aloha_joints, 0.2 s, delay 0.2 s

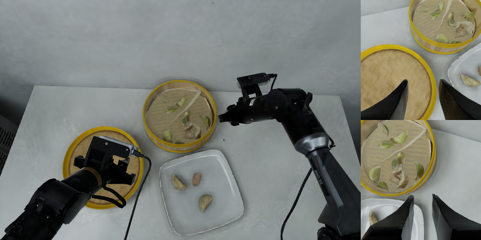R joints 13 110 -99 15 59 -10, 451 -138 182, 32 30 -90, 35 -92 -18, 24. L joints -24 73 -52 4 36 -9, 311 166 194, 56 -18 -81, -30 -95 0, 39. Camera 149 0 777, 43 1 -90, 2 -100 -1
[-0.424, 1.279, -0.912, 0.061, 0.630, -0.156, 0.38, 0.225, 1.926, -1.725, 0.260, 1.031, -0.176, 0.24]

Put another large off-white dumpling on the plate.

[-0.238, 1.127, -0.805, -0.004, 0.570, -0.021, 0.38, 0.298, 2.112, -1.906, 0.315, 1.110, -0.212, 0.23]
